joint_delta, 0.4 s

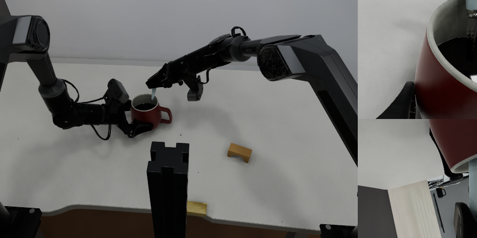R joints 24 159 -122 73 53 86, 464 96 130, 4 85 -53, -96 18 22, 12. L joints 1 155 -68 65 -60 -8, 426 125 35, 43 -79 -44, -87 -49 2, 90. Camera -214 -17 653, 72 4 -70, 6 -100 0

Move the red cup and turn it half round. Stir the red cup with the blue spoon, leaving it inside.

R497507497508509501536 L500500500500501500509
